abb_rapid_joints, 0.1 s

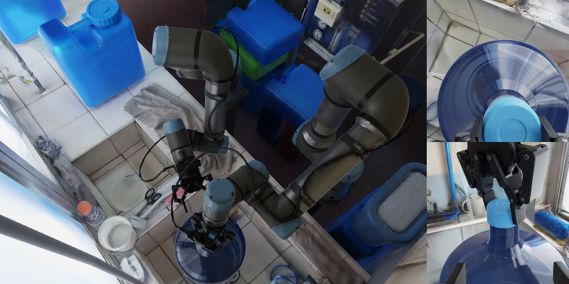R joints -50 -124 -130 53 116 -9, 478 73 175, 38 88 -28, 92 -40 0, 88. L joints -93 -93 -112 -55 95 -23, 519 169 191, 20 7 -98, 34 -94 1, 57. Camera 650 324 1284, -30 -33 -89, -74 67 0
T_ROB_R: MoveAbsJ [-50.1,-123.5,-129.6,53.4,116.0,-8.6], vmax, fine, tool0;
T_ROB_R: g_MoveTo 87.6;
T_ROB_L: MoveAbsJ [-93.0,-93.3,-111.7,-55.3,94.8,-22.7], vmax, fine, tool0;
T_ROB_L: g_MoveTo 57.3;

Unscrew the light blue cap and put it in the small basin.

T_ROB_L: MoveAbsJ [-93.0,-93.5,-112.1,-54.8,94.8,-22.7], vmax, fine, tool0;
T_ROB_L: g_MoveTo 17.5;
